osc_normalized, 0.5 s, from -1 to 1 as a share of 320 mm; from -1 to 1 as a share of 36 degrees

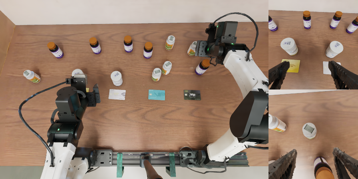R 497 -285 138, 59 -4 -81, -8 -100 0, 66. L 288 248 174, 81 0 -58, 0 -100 0, 69. Camera 63 39 788, 33 2 -94, 0 -100 -2

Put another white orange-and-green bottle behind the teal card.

[0.064, 0.020, -0.030, 0.003, 0.069, 0.020, -0.45, 0.000, 0.000, 0.000, 0.000, 0.000, 0.000, -0.48]
